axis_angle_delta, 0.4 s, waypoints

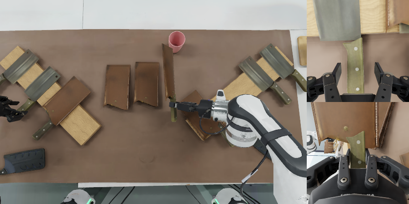R 512 -93 133, 18 90 -39, 16 -42 -90, 34. L 507 628 62, 10 -11 -99, -72 -69 0, 63. Camera 436 -8 860, 12 0 -99, -1 -100 0

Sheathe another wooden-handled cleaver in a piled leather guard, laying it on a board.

right position: -1.7 -12.1 -0.2; rotation: -0.18 0.27 0.95 8.6; gripper: 0.0
left position: 0.6 0.1 -2.5; rotation: 0.71 0.70 -0.03 1.0; gripper: 6.3
